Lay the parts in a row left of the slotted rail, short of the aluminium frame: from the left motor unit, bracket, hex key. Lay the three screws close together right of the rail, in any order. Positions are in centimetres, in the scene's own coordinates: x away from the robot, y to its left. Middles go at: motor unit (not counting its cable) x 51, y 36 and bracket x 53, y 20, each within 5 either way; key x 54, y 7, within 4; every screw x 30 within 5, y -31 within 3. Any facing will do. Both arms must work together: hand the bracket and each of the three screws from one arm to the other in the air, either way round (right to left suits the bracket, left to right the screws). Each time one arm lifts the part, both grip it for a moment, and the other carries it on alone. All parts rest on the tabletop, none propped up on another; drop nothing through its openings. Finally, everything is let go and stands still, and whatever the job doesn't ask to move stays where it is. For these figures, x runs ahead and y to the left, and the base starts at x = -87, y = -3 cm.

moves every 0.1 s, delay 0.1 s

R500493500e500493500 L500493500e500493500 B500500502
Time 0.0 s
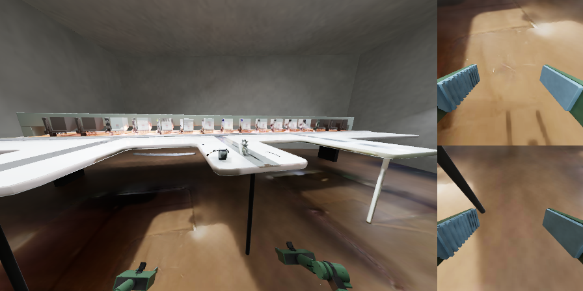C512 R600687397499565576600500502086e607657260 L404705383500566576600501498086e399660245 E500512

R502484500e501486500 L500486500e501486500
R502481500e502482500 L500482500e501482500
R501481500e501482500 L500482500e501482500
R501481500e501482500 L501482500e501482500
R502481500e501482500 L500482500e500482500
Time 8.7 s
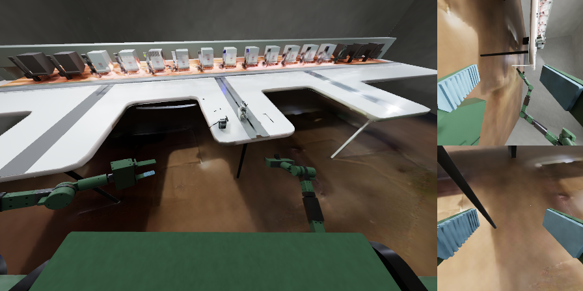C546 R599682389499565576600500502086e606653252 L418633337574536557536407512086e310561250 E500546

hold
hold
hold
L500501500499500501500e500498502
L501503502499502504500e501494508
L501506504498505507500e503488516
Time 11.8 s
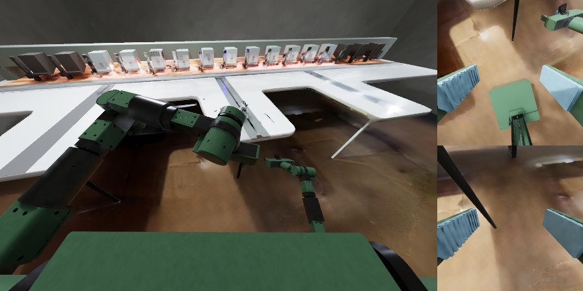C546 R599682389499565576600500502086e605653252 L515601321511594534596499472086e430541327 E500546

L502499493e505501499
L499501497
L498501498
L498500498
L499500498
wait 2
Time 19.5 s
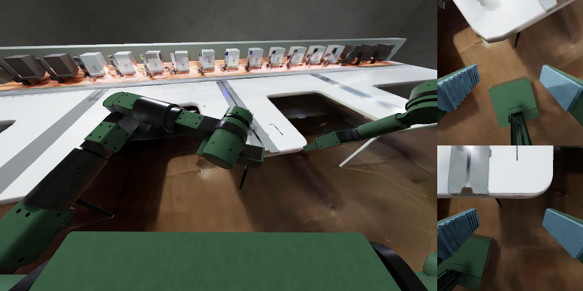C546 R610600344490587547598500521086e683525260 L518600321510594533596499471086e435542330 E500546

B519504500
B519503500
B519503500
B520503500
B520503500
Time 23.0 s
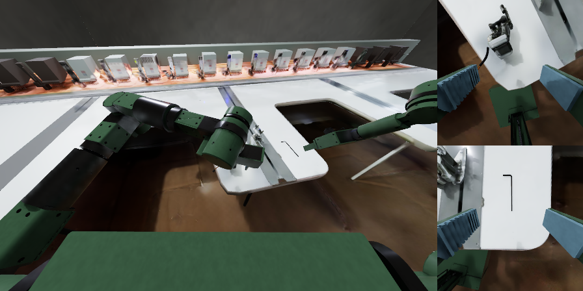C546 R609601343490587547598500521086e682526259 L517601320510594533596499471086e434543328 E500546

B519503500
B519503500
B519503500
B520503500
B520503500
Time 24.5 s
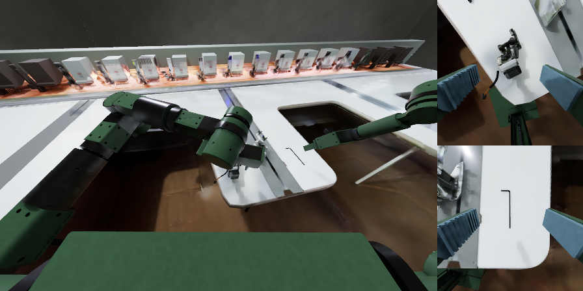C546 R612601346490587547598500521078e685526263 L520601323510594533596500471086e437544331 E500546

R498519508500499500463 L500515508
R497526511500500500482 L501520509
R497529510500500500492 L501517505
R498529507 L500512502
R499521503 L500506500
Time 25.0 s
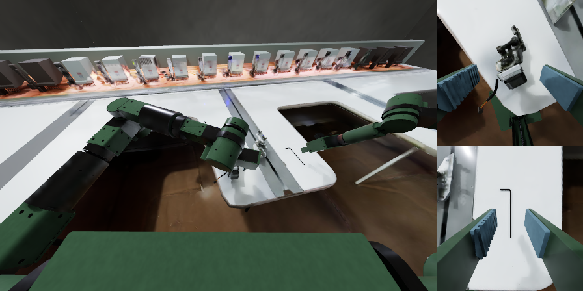C546 R610612351489587548597500522037e683527268 L520609326510594533595500470086e436548332 E500546

R500513501 Le498494500
R500506501 Le498493500
hold
hold
hold
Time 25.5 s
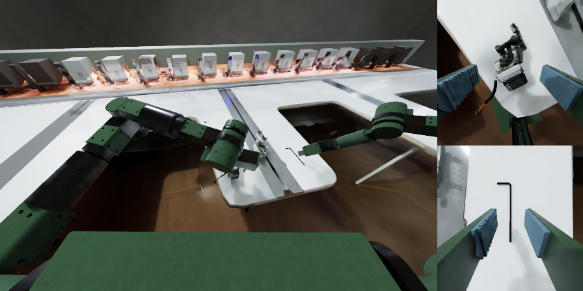C546 R610617351489587547597500522036e683528271 L520610326510594533595500470086e435548332 E500546

R500501500 L500502501
R500504500 L501504502
R500507500 L501509503
R500510500 L501513505
R500511500499499500500 L502517506
R500511500 L502519506500499500500
R500507500 L502518505
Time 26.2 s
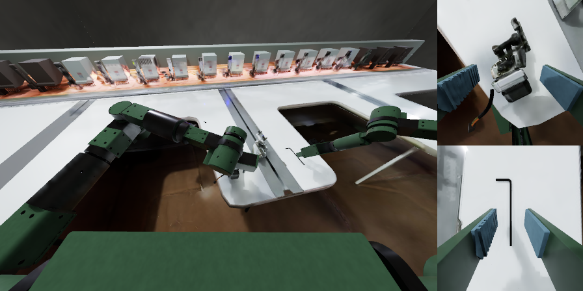C546 R610621352489587547598500522036e683529272 L521615328510594533595500470086e435550332 E500546

R500505500 L502516505
R500502500 L501511504
L500507503
L500504501500500500460
L500501500500500500460
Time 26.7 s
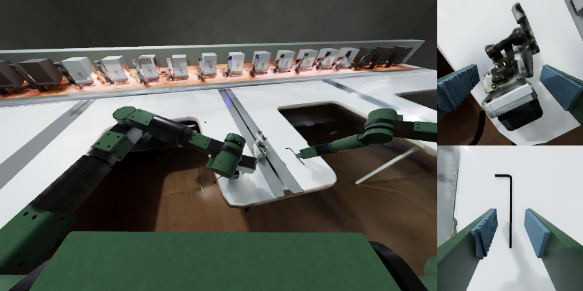C546 R610623352489588547597500523036e682530273 L522622330510594533596500471086e435554332 E500546

L500500500500500500460
L500500500500500500460
L500500500500500500460
L500500500500500500460
hold
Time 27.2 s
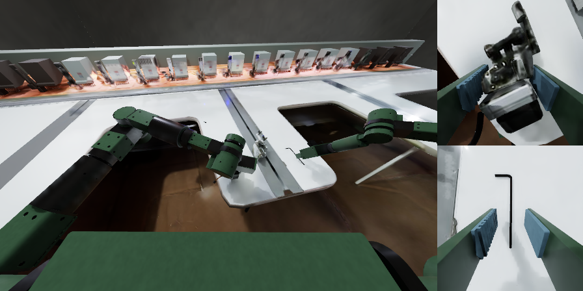C546 R610623352489588547597500523036e682530273 L522623330510594533596500471056e435555332 E500546

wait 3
R500501500
R500502500
R500503500
R500504501
R500504500
R500504500
R500503500
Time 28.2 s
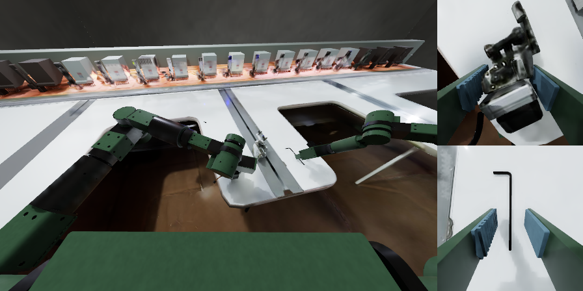C546 R610625352489588547597500523036e682530274 L522623330510594533596500471056e435555332 E500546

R500503500
R500504500
R500504500
R500503500
R500503500
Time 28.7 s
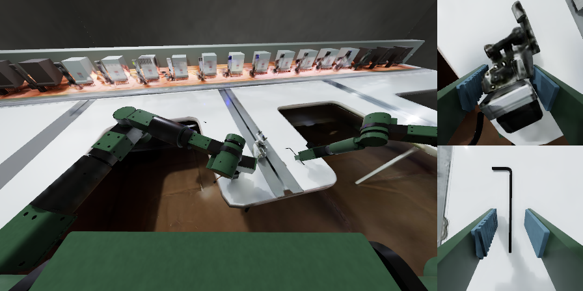C546 R610627352489588547597500523036e682531275 L522623330510594533596500471056e435555332 E500546

R500504500
R500504500
R500500500
R500500500
hold
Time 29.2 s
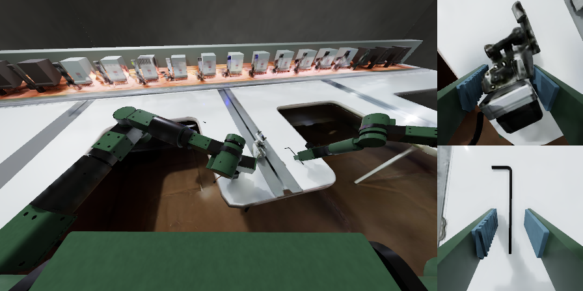C546 R609627352488587547597500524036e682531275 L521623331510594533596500471056e435555332 E500546

R500500499
R500499499
R501499499
hold
R500500499500500500465
R500500499500500500465
R500499500500500500480
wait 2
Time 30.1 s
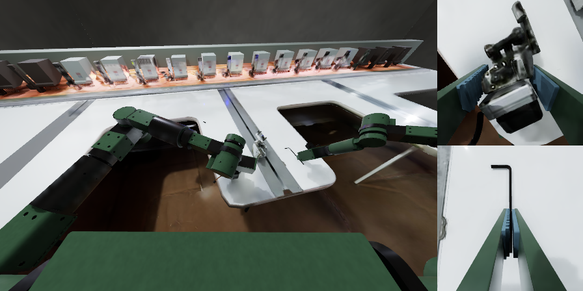C546 R610627352488587547597500523003e682531275 L522623331510594533596500471056e435554332 E500546

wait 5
R500497500 L500497500
R500495500 L500494500
R498486502 L500485500
R495478503 L501477501
R491471506 L501465501
R488468507 L500456500
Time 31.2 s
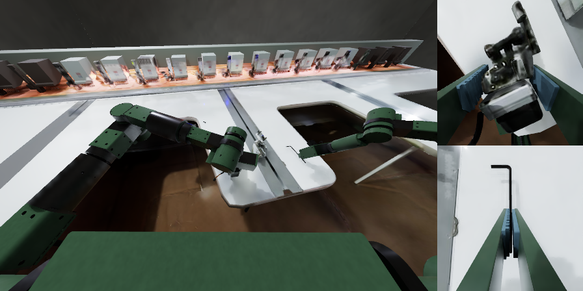C546 R609621352489588546597501522003e682529274 L521616330510594532596500471056e435550332 E500546

R489474506 L500453501
R491482505 L501455501
R495491503 L501467501
R499497501 L500477501
L500489500e498487498
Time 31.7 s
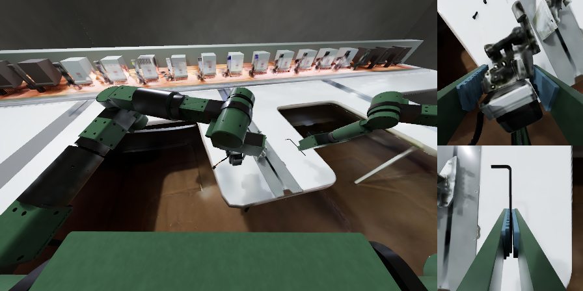C546 R605612354489588546597501522004e679524276 L522597331510594532596500471056e436539330 E500546

L500497500e498492499
hold
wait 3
B506501500
B511502500
B516502500
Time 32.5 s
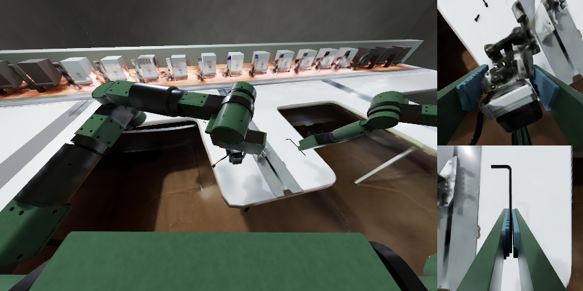C546 R605612354489588546597500523004e679524276 L521594331510594532596500471056e435536330 E500546

B519503500
B519503500
B519503500
B519502500
B519502500
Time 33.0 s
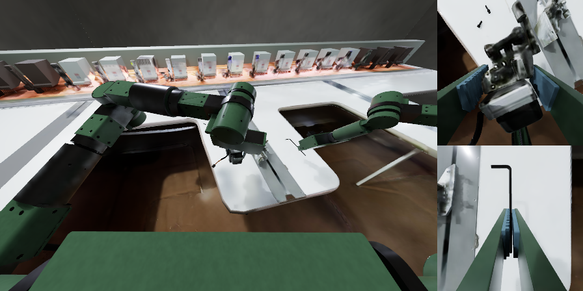C546 R606612351488588546597500524004e682524274 L523594327509594533596500472056e437536325 E500546

B519502500
B519502500
B519503500
B519503500
B519503500
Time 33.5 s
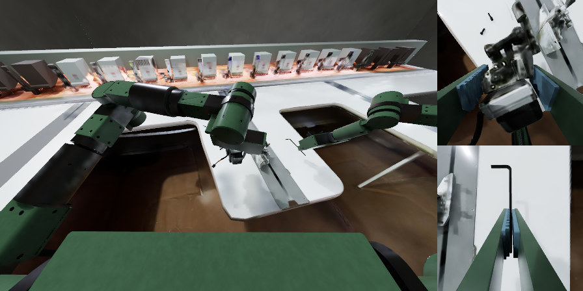C546 R602612351489588546597500523004e677524273 L519594327510594533596500471056e433536327 E500546

B519503500
B519502500
B520502500
B520502500
B520503500
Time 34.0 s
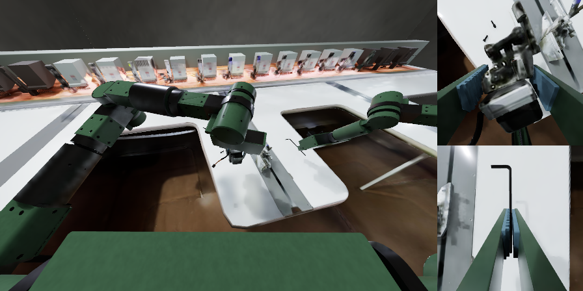C546 R602611351489588547598500522004e676523272 L519593328510594532595500470056e433535328 E500546

B519503500
B519503500
B519503500
B519502500
B519502500
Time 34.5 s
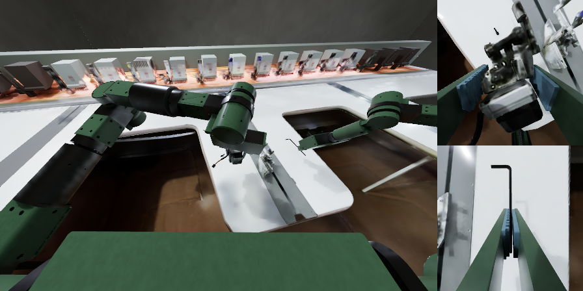C546 R600611353489588546597500523004e675524275 L517594328510594533596500472056e431536327 E500546

B519502500
B519502500
B519503500
B519503500
B519503500
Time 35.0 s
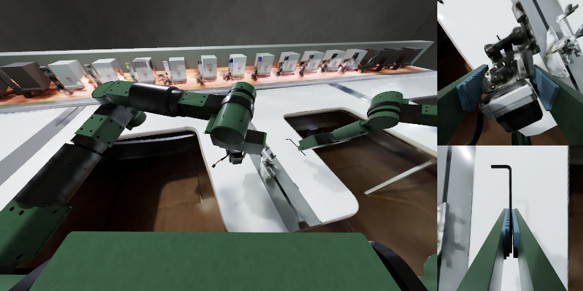C545 R604612357488588546597500524004e680525280 L521595332509594533596500473056e435537330 E500546

B520503500
B520502500
B520502500
B519502500
B519503500
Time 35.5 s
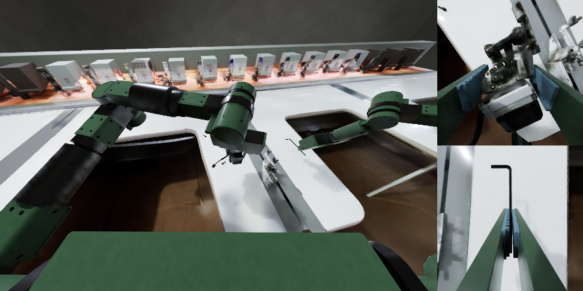C546 R600612354488588546597500523004e675525276 L517595329510594533596500472056e431537328 E500546

B519503500
B519503500
B519503500
B519502500
B519502500
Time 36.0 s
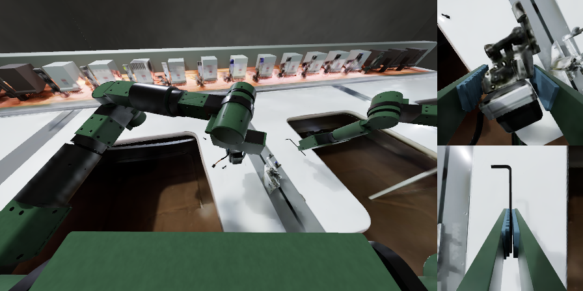C546 R601611354489588546597500523004e676523276 L517593330510594533596500471056e432535329 E500546

B519502500
B519502500
B519503500
B519503500
B520503500
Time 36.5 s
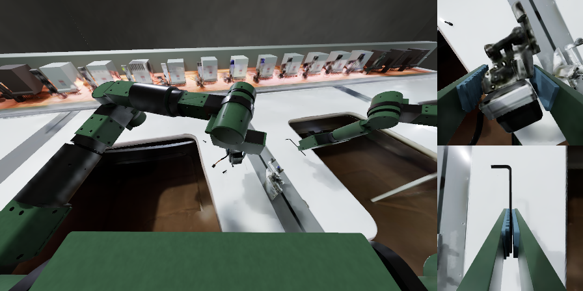C546 R597612348489588547597500523004e672524269 L514594324510594532596500471056e428536324 E500546

B515502500
B510502500
B505501500
hold
hold
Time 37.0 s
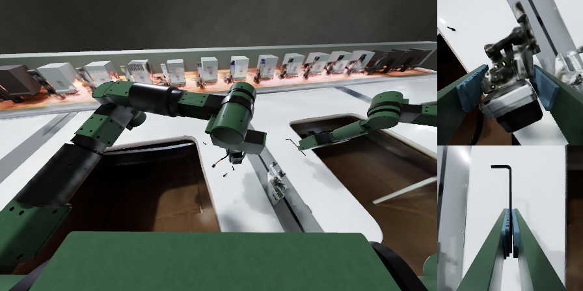C546 R602610354489588546597500523004e676523276 L518593330510594533596500471056e432535329 E500546

hold
R493500505 L497500507
R486500510 L493500514
R472500519 L485500529
R462501526 L478501540500501500490
R454501530 L474501548
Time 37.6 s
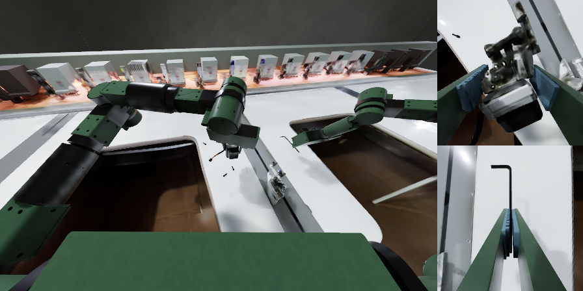C546 R594610360489588547597500522003e670520285 L514593339510594533595500470056e427536331 E500546

R451501532 L473501551
R450501532 L472501552499500499490
R451502532 L472501551
R451502532 L472502551500500500490
R451502532 L472502551
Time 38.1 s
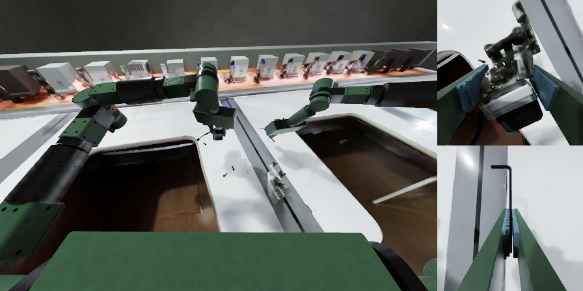C546 R570610378489587547597500523003e648519308 L500593365511594532595500469056e412541333 E500546

R450502532 L472501551
R450502532 L472501551500501500490
R452503530 L471503549
R454503529 L470504546
R457504528500499500498 L464507539
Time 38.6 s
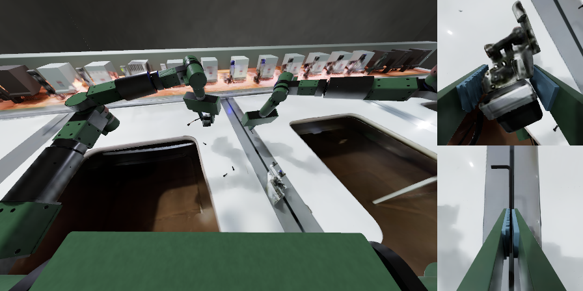C546 R547610394489587547597500522003e626522322 L487594390511594532594500467056e405543334 E500546

R459504526 L459510532
R461504525 L455514527
R462504524 L453515524
R462505524500499500498 L451516523
R462505524 L451516523
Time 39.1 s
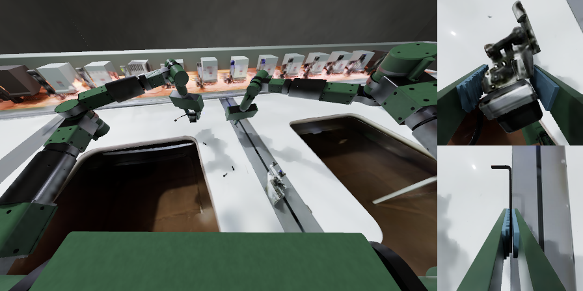C546 R525612410489587548597500523003e601531330 L463601408511594532594500467056e392549333 E500546

R463506523 L451516523
R465507522 L451516523
R473514516499499500498 L454517521
R480519510 L456517520
R490521504 L468520515
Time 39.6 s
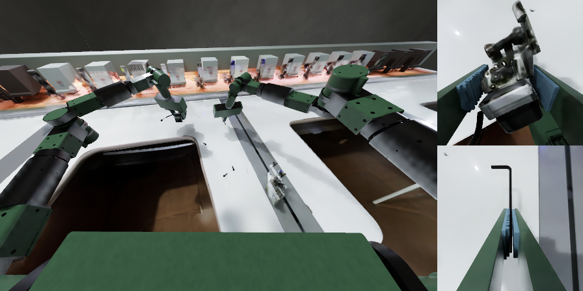C546 R509616422488588547597500525003e579541332 L438609420511594532594500467056e381555331 E500546

R497521500 L479524510
R500516500 L491523504
R500511500 L497521501
R499506499 L500515500
R500504500 L500511500
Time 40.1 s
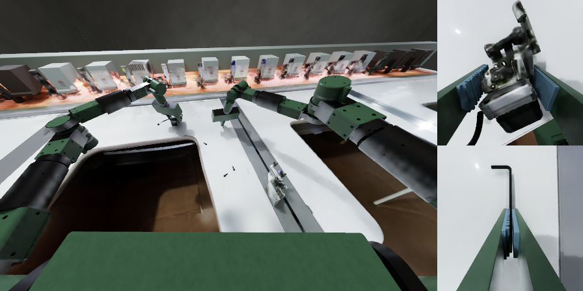C546 R507624422488588546597500525003e576546332 L430620423511594532595500468056e378561330 E500546

L500506500
L500504500
R500500500500500500522 L500502500500500499531
R500500500500500500522 L500501499500500499531
R500500500500500500511 L500501499499500500524
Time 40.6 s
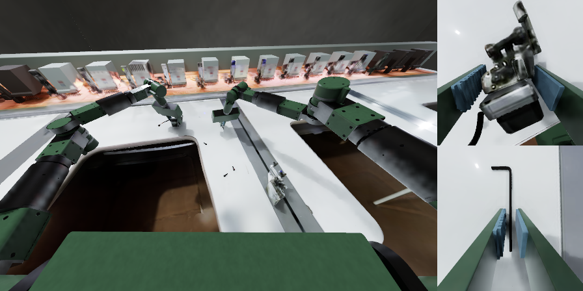C546 R507625422488588546597500525019e576547332 L430621424511594533595500467073e378562330 E500546

hold
hold
hold
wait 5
R500495497 L500494498
R501489494 L499488496
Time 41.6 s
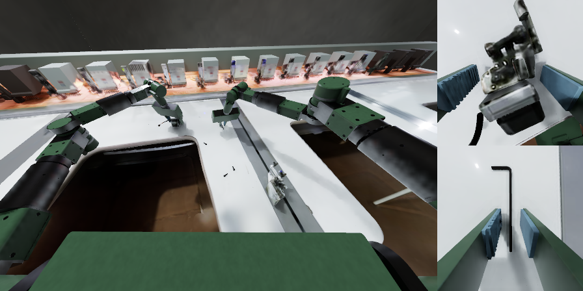C546 R507625422488588546597500525025e576546332 L430622424511594532595500467086e378561330 E500546

R503478490 L498476493
R505468487 L496466490
R506459485 L498457488
R505453483 L499453486
R511457479499500502500 L511460480502500500500
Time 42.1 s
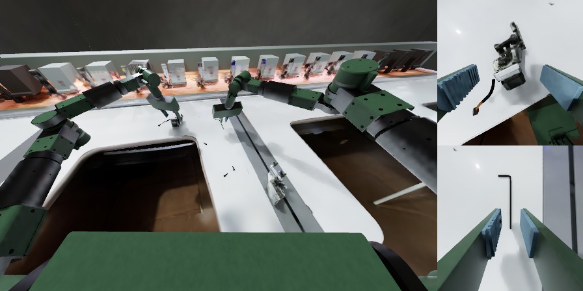C546 R509613416488588546597500525025e582537331 L429609419511594532595500467086e375555329 E500546

R517463475497499503500 L521470475502499500500
R527476469495499505534 L532482470502499499500
R533487463493500507534 L540489466503499499500
R537492460492499509519 L544492465503499500500
R538494459491499509500 L544492465503499500500
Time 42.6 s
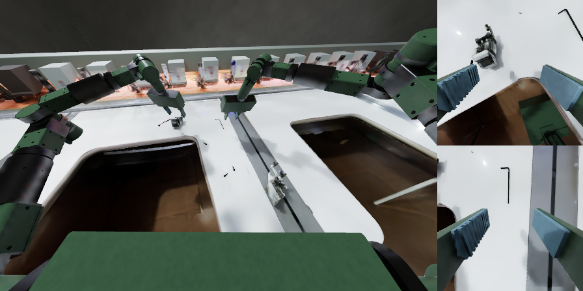C546 R520598398479590538596511527058e606525327 L445595403512593535595499470086e373549328 E500546

R538494459491500509500 L544492465503499499500
R537494459491499509500 L544492465503499499500
R538495459491499509500 L544492465503499500500
R538494458492499509500 L545491464503499500500
R538494458492499509500 L545491464503499500500
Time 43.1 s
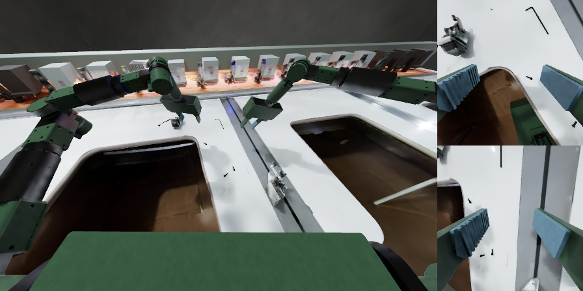C546 R539595375464590523592531525059e637526317 L468591384512591540596499473086e383545331 E500546

R537495458491499509500 L545492465503499499500
R537495458491500509500 L545492465
R537495458491500509500 L544492464502499500500
R537495458491499509500 L545491464503498500500
R537495458491499508500 L545491464503499500500
